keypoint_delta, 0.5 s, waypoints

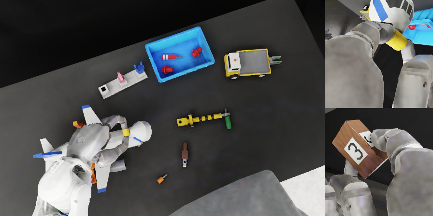R 502 800 394, -49 51 71, -78 -62 -10, 28, tips -42 -81 195, -40 -118 196, -19 -80 96, 0 -82 92, 20 -87 81. L -96 815 100, 61 77 19, -29 0 96, 15, tips -39 89 192, -39 113 195, -17 78 100, 1 80 93, 21 83 84. Camera 998, 0 98 20, 100 0 0

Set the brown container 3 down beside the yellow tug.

R506531512471480494512524489t500500500i500500500l500500500 L500500500502500495499500504t500500500i500500500m500500500
